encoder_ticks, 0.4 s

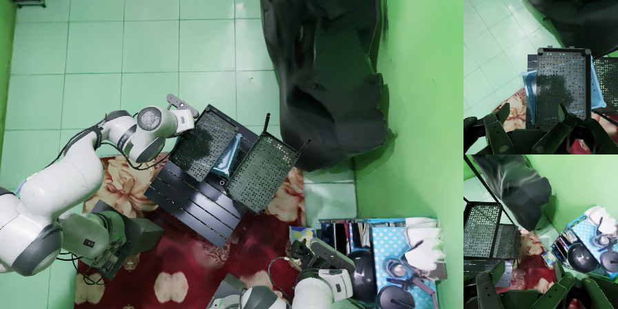R joints -2 -63 -9 -162 -6 128 -6, 354 -369 708, 48 -2 -88, -2 -100 1, 89. L joints 10 -11 -20 -149 -3 151 -7, 479 228 513, 22 0 -98, -3 -100 0, 89. Camera 283 -116 1766, 17 11 -98, 53 -85 0
2023,1328,1948,204,1976,3501,1985,89,2158,1927,1821,355,2017,3763,1968,89

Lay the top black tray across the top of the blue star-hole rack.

done
